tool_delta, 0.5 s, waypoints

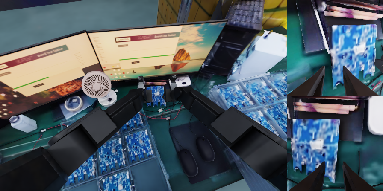R 133 644 375, -33 87 37, 94 27 19, 32. L 16 640 368, 25 87 42, 96 -26 -5, 32. Base. Camera 677, 0 86 51, 100 0 0

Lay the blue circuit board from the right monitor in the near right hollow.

R506495499501501499501 L505505499499500499501 B500500500
